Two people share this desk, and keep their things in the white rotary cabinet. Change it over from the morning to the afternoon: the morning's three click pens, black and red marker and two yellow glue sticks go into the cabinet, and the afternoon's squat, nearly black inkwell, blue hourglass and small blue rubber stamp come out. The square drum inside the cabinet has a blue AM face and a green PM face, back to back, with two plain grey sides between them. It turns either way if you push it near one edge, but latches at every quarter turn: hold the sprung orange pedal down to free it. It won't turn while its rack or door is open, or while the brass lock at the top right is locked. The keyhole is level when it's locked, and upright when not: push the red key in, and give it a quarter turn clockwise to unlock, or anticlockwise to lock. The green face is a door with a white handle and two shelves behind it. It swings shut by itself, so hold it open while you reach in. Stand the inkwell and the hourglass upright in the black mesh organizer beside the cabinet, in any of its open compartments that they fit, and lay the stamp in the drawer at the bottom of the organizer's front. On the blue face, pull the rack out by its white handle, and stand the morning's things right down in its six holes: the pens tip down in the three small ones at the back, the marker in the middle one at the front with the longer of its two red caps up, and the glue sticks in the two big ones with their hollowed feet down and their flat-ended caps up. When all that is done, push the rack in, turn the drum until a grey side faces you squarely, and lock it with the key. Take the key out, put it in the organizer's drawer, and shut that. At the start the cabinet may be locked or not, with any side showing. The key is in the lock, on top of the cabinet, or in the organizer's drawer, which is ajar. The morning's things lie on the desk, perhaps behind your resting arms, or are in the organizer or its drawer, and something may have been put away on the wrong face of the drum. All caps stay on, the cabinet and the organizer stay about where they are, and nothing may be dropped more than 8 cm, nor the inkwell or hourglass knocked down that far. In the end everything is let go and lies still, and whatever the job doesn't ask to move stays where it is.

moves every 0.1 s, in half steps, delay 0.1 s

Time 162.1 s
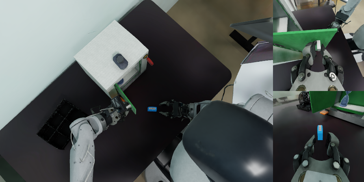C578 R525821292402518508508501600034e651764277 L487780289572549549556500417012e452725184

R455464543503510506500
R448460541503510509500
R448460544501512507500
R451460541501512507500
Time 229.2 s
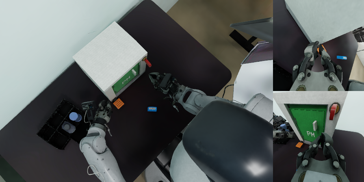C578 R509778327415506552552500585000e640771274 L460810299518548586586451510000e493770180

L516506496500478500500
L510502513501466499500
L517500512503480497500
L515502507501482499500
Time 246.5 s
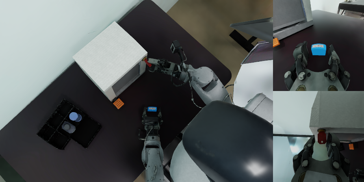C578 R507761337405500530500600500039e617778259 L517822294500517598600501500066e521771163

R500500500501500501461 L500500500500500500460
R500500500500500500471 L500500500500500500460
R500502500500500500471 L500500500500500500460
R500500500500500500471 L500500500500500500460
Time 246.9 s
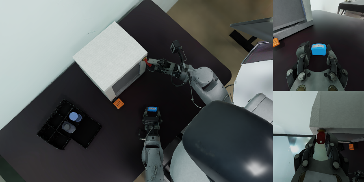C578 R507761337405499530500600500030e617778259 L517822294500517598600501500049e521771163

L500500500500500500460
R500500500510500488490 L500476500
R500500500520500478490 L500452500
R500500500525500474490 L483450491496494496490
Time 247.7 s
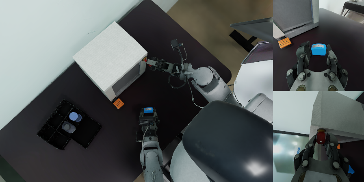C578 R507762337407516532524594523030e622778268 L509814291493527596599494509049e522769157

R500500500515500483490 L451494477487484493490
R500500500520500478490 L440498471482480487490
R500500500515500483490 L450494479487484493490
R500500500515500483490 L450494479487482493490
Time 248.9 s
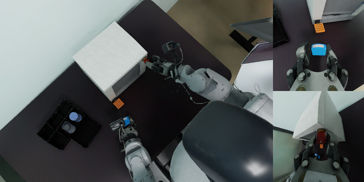C578 R507762337417537542555567550030e625775288 L480815277471559575586482547049e524768155

R500500500516500482490e485500517 L449488484489484491490
R500500500518502481490 L438494476483478488490
R500500500513500485490 L445488483489482494490
R500500500515498483490 L448488486489484494490
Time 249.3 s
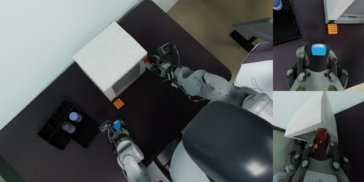C578 R507762337423543547564550558030e622774296 L468814272466571562576482562049e522771162

R501500501520500478490e478498521 L438494476483480488490
R501500501516500482490e475508496 L444490484490484493490
R500500500513502485490 L445492483487484493490
R500502500518500481490 L440498474482478487490
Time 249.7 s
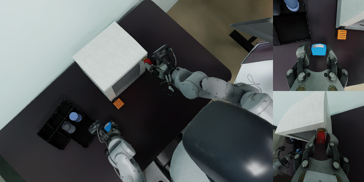C578 R508762337429547553569534564029e619773300 L458814268465579550568484572049e517773167

R499500501515500483490e479502506 L444490484489482494490
R500500503515500483490e471508492 L447492484487484493490
R499502501518502481490 L441498473482480487490
R499500501513502485490 L444492481489484494490
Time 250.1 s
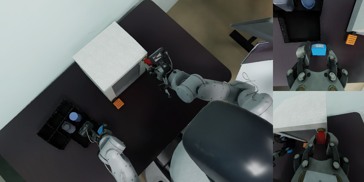C578 R508762337435549559573516567029e615773302 L448814263467588536556488582049e509773174

R499500501513500485490e474510484 L448492483487484495490
R501500501516500482490e470516468 L450498479483482491490e437486521
R500502500513502485490 L444492481487484493490e433482517
R500500500506502492490 L466494488493492498490
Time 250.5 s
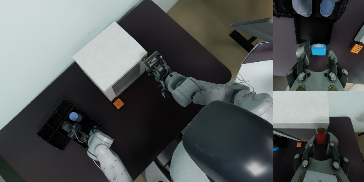C578 R508762337441549564574499568029e609774300 L438813259469592523545493589049e499772180

Re487514466 L476498489494494497490
Re489518453 L476500489492492494490
L476498492494494497490e437468480
L475496488493498501490
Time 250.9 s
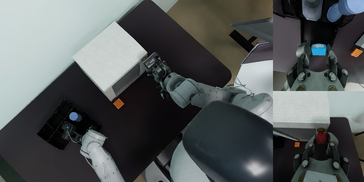C578 R508762337443550565574495567029e607776296 L434813258472594518539494592049e490769180

L486500491494496497490
Re494510467 L483498491494494500490
Re493512460 L482498492494496500490
L486500494494496497490
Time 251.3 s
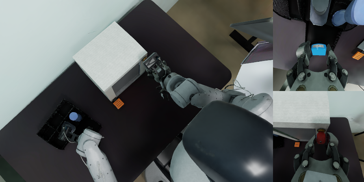C578 R508762337443550565574495568029e606777293 L430813256473595513537498593049e481764178

L482498490496496498490
L485498493497496500490
Re495506477 L493500496
Re495506477
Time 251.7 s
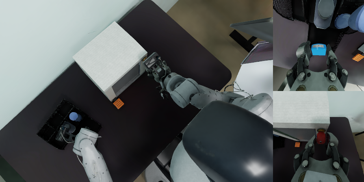C578 R508762337443550565574496567029e605778290 L428812255474596510534499594049e477761177

hold
hold
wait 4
R507500493 L497520503
R515500486499500501490 L496542504497502500490
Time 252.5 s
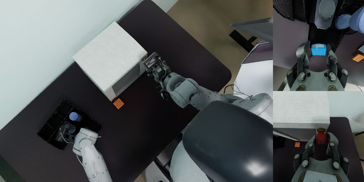C578 R508762337443550565574496567029e605778287 L427813255473596510534500594049e477761178

R519502479 L500548503
R520502478499500501490e515508452 L501542504
R522516462496498501490e522508433 L500532503
R520534443491498503490 L501528501e499500501
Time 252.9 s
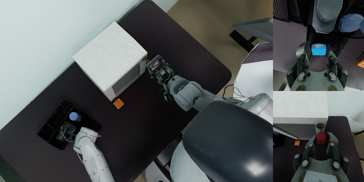C578 R512762334443550566574497567029e608779282 L426821255473596509534501594049e479762180

R497552445490498498490 L501520501e496496498
R477562456490496495490 L499512499
R470562465492496494490e491500453 L497506500
R470564465493496493490e490500449 L499506501
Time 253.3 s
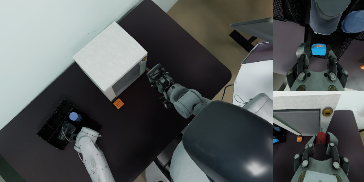C578 R511772326443553563574499567029e612780273 L426824255474596509534501594049e479762180

R467566462492498494490 L501506501
R468564464492496494490 L503506503
R470562465492496494490 L503506503
R470562465492498494490 L503506500
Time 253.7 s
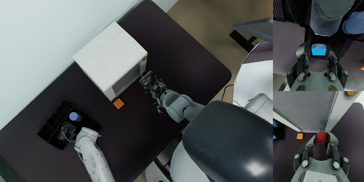C578 R506784321445558560573499568029e610780266 L426825255473596509534501594049e479762180

R468562464493498496490e485498476 L503506500
R468562464493496496490e484498477 L501506501
R468564464492496494490 L501504501
R470560465492498494490
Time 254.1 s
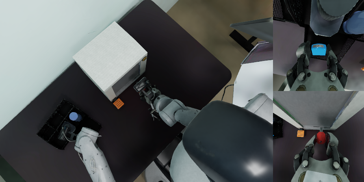C578 R501797315447563557573499569029e607779263 L426826255474596508534501594049e479762180

R468558467493498496490
R466558467493496496490
R470554468493496496490 Le493494496
R478530480 Le492494497
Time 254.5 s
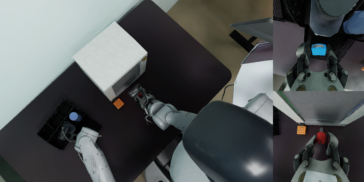C578 R496808310449567554572499570029e604779261 L426826255474596508534501594049e479762180

R481524482496498498490
R481524482
R483526483496500498490
R486516485
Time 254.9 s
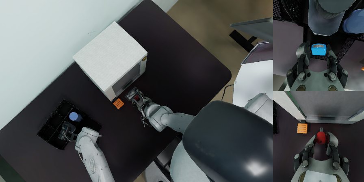C578 R493815307450570552571499570029e601779260 L426826255474596509535501594049e478762180

R486510488
R488510490497498500490
R488510490
R488508490
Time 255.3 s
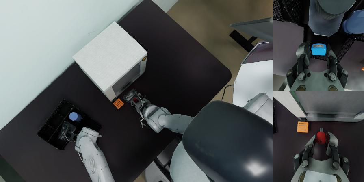C578 R491819305451571551571499570029e599778259 L426826255474596509535501594049e478762180

R489510491
R490510490499498499490
R490506493
R492500494
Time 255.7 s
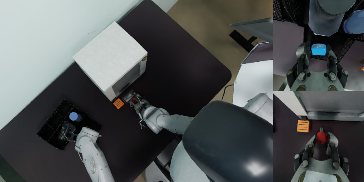C578 R490821304451572550571499570029e598778259 L426826255474596509534501594049e478762180

R493498496
R494498494
R494496494
R494496497
R496496496
R494496494
R494498494
R496498496
R496498496
R494496497
R494496497
R496498496
R496512496
R496522496
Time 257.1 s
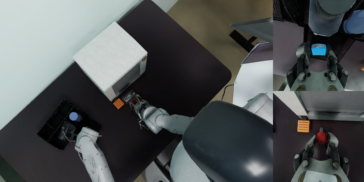C578 R490821304451572550571499571029e598778259 L426826255474596509534501594049e478762180

R499528496
R499522496
R499518496
R497514494
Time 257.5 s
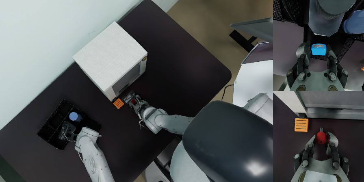C578 R490826304451572550571499571029e598778259 L426826255474596509534501594049e478762180

R497514494
R496514496
R497516497
R496510496
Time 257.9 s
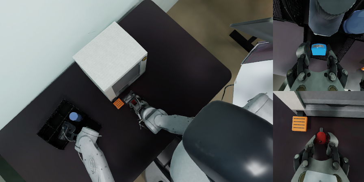C578 R490829304451572550571499571029e598778259 L426826255474596509534501594049e478762180

R496502496
R497502494
R497502494
R497502494
R497502494
R499502496
R499502496
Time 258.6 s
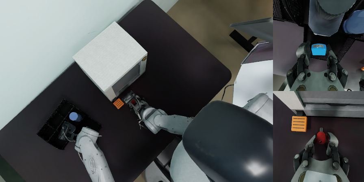C578 R489829304451571550571499570029e597778259 L426826255474596509534501594049e478762180

R500502497
R500502497
R500502497
R500502497
R500502497
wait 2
R501502499500500500514 L500500500500500500514
R501502499500500500508 L500500500500500500509
R501502499500500500506 L500500500500500500507
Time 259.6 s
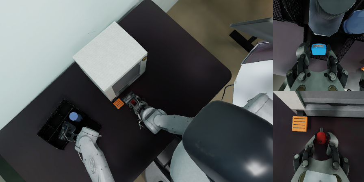C578 R489829303451571550571500571034e597778259 L426826255474596509534501594053e478762180

hold
hold
hold
R506474500 L500472500
R510446499 L500446500
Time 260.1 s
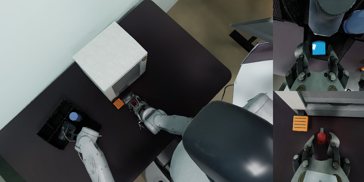C578 R489829303450571550571500571037e597778259 L426826255474596509534501594057e478762180

R518434516 L505444511501504504500
R530440535503496506500 L517458517503506506500
R533456538504496504500 L522474515501504504500
R536460543504498504500 L533490524503506509500
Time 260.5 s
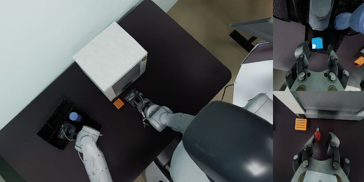C578 R494820306450572549570500572037e603779261 L428816257472596510536501593057e476760178

R540458545504496504500 L550502535504512513500
R544456552504498504500 L565508543505514511500
R544458552504496504500 L565508543505512511500
R544456552504496504500 L564508544505512511500
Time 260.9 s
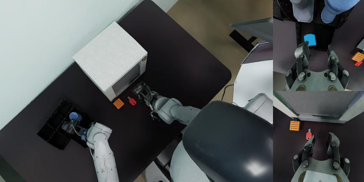C578 R502813314447570548568500574037e611779265 L436815264464592514541502591057e479762178

R547456552506498503500 L565510546505514511500
R544456549506496503500 L564508544505514511500e552532520
R544456549504496504500 L565508543505514511500e562536521
R544456552504498504500 L568510543505510509500
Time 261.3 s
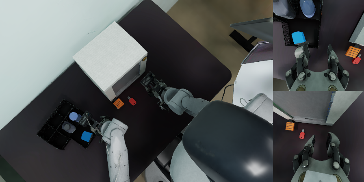C578 R511806323445569547565500576037e619779269 L447816273456587521549504587057e485766181

R545456551506496503500 L565510543504512510500
R545456551506496503500 L567508544504512513500e564526522
R547456552506496503500 L564510541504512513500e579530522
R534464539506498503500 L570514542505512509500
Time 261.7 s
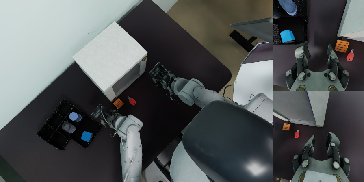C578 R520799333442567546563501578037e626777274 L459817282449582528556506583057e496771185

R525472529 L564512541504512510500
R515478519503498503500 L564510541504512510500e567514519
R515478519 L563508540504512513500e582514519
R514480517 L565514537504510510500
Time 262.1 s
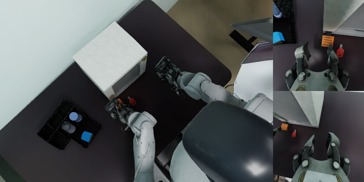C578 R525795338441566547562500578037e630776276 L469818290445576535562509578057e506774188

R511482514 L558512536503510509500
R505486509 L540508522501506504500e555502511
R505486509503498503500 L532504519503506506500e562502510
R505486509 L532508516503504503500
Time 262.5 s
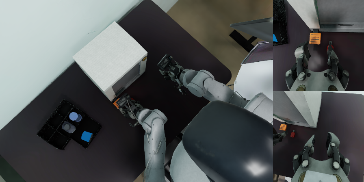C578 R528793340441566547562500578037e632775277 L480819297442570541566511574057e518775192

R505484511 L531510515500504503500
R501486507 L519504512e535498508
R501488504 L518502510500502503500e539496507
R500488503 L518506508501502501500
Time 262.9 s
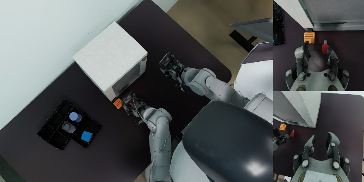C578 R529792342440565547562500578037e633775277 L484820300441568543568513572057e524775193

R500490503 L515508507
R499490501 L515504507501502501500
R499490501e500500500 L511500506e499500501
R499490501 L513502505500502500500
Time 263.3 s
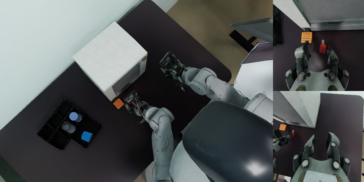C578 R530792342440565547562500578037e633774277 L486820302440566545568513572057e527775194

R499490501 L513504507500504503500
R497490500e500500500 L508504506e496500504
R497492500 L506502503
R497492500
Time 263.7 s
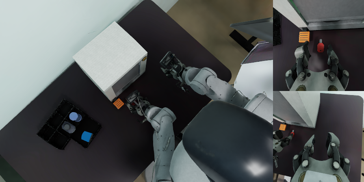C578 R530792343440565547562500578037e633774277 L488820303440566546569514571057e527775194

R497492500
R497492500
R497490500
R497492500
R499496501
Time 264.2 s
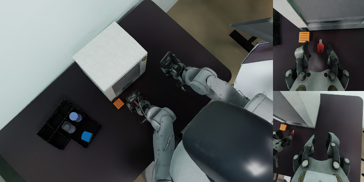C578 R530791342440565547562500579037e633774277 L488820303440566546569514571057e526775194

R499496501
R499496501
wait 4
L501514501500502500483
L501524504500504500483
L500526503497504500489
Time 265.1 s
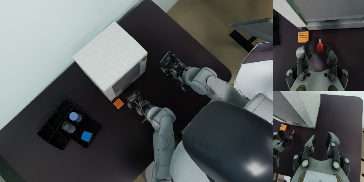C578 R530791343440565547562500579037e633774277 L489822303441566547570514570047e526775194

L497520500e511498503
L497516500e513498502
L501516499
L500510500
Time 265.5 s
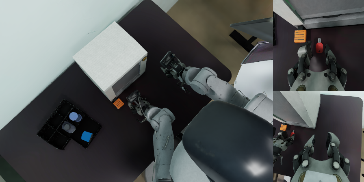C578 R530791343440564547562500579037e633774277 L489826303441566547571515569040e527775195

L500510500
L499512501
L500514500
L500508500
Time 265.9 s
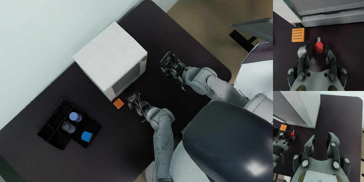C578 R530791343440564547562500579037e633774277 L489828303441566547571515569040e528775195

hold
hold
hold
L500502500500500500460
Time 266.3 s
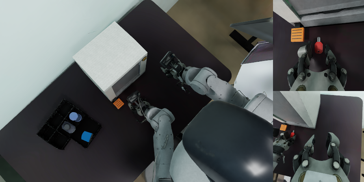C578 R530791343440564547562500579037e633774277 L489829303441566547571515569040e528775195

L500500500500500500460
L501502499500500500473
L501502499500500500473
L501502499500500500473
L504474496
L509444492
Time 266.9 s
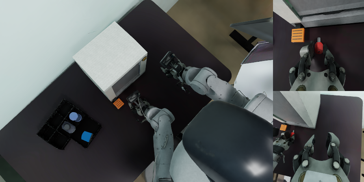C578 R530791343440564547562500579037e633774277 L489829303441566547571515569028e528775195

L496430487500500497490
L484440480500500494490
L458462468499498493490
L443482460496498490490
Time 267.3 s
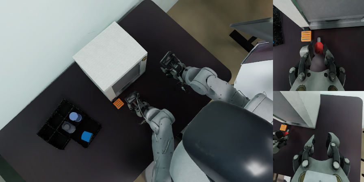C578 R530791343440564547562500579037e633774277 L488818300443568546571514569028e527775192

L433492456495496489490e482502478
L454492472497498494490e493500487
L456494470496496493490
L450498462495498489490
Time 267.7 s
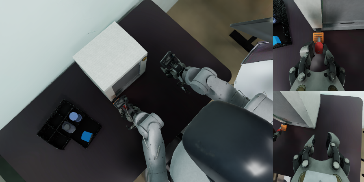C578 R530791343440564547562500579037e633774277 L477816293448574542571510569028e522775188

L430490458495496489490
L451490472497498494490
L451488475497498494490
L447492465496498490490
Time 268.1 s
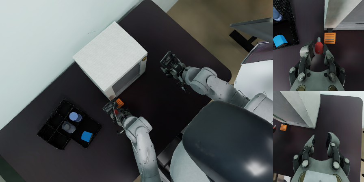C578 R530791343440564547562500579037e633774277 L468816286454580539571507570028e518775186

L430488458495496491490
L451490472497496494490
L453488473497496494490
L447492465495498489490
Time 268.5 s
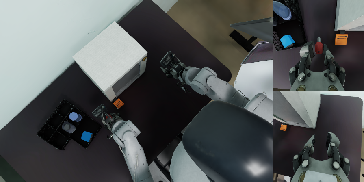C578 R530791343440564547562500579037e633774277 L458816279459584535570505571028e512775184

L432488460495498491490
L450490470496498496490
L461494476496498496490
L467496479497498494490
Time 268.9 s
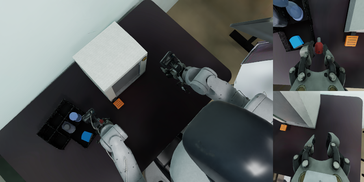C578 R530791343440564547562500579037e633774277 L449815272465588532570502571028e506774184

L462494478497498494490
L472496482
L475494485499498499490
L483496488
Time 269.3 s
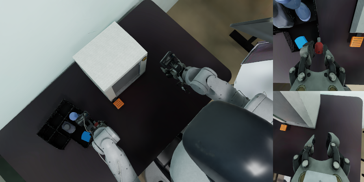C578 R530791343440564547562500579037e633774277 L444814269468590530570501572028e503773184

L482496490499500499490
L485498490497500497490
L483496491e473492492
L485496493499500499490e472492488
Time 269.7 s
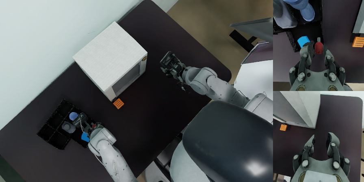C578 R530791343440564547562500579037e633774277 L441814267470591529569500572028e501773184

L487498493
L494498497
hold
hold
